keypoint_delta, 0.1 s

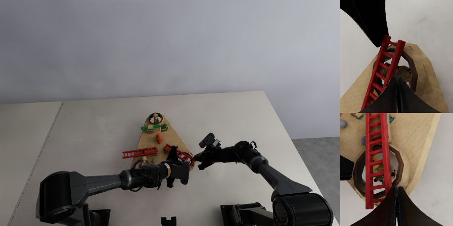R 101 749 328, -68 71 21, 58 34 74, 0. L 28 737 297, 50 73 47, -14 60 -79, 0. Camera 887, -2 79 62, 100 3 0

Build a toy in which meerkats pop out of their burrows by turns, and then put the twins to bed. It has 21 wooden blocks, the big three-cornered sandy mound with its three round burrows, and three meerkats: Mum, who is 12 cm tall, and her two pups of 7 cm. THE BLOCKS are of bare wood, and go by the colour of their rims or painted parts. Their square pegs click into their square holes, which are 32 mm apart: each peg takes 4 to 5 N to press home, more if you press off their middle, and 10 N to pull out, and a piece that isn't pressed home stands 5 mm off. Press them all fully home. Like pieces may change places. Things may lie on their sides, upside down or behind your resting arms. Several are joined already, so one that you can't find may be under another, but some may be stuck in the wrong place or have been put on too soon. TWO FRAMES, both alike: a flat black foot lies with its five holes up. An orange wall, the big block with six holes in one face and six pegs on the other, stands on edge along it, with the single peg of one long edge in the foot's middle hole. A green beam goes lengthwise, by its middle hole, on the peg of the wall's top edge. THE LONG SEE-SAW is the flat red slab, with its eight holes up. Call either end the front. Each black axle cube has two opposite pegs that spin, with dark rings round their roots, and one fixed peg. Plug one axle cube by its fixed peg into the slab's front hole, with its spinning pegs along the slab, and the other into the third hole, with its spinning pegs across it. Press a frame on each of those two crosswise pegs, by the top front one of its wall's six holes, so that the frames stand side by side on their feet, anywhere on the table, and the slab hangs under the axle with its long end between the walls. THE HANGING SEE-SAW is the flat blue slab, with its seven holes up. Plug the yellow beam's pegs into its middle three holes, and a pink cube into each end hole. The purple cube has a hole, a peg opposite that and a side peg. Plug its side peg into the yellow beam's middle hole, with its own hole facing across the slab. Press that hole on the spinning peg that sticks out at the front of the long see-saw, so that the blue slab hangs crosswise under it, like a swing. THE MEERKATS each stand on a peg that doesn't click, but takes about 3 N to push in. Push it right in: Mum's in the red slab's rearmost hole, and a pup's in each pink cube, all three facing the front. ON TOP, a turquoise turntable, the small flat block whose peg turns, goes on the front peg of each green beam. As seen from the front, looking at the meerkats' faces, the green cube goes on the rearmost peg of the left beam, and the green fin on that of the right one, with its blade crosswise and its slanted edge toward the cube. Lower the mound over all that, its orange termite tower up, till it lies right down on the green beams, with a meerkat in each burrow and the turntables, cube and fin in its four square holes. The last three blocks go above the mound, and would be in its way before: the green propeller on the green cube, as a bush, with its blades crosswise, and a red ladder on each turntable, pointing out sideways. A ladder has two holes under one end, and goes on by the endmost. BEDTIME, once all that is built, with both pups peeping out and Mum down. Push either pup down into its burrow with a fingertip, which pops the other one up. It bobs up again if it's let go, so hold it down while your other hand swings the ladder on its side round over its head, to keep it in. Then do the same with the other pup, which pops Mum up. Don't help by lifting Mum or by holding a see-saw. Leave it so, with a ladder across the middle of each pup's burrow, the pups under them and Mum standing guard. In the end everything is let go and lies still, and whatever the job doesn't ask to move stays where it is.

R498501496499499498499500497 L501493501505497501504496501
